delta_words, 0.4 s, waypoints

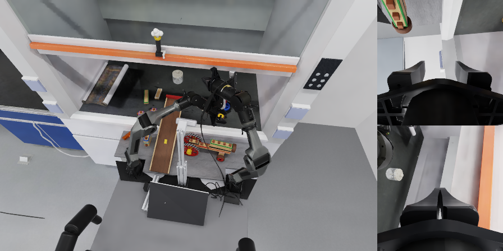R 77 642 712, -57 23 79, -17 -97 17, 0. L 198 890 685, 76 65 -3, 13 -10 99, 52. Camera 1108, 1 82 58, 100 -1 0

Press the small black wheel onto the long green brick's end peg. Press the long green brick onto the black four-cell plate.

R right 11 down 32 near 3 tipaway 1 ccw 1 tipright 11 L left 18 up 1 away 57 ccw 7 tipright 1 open 1
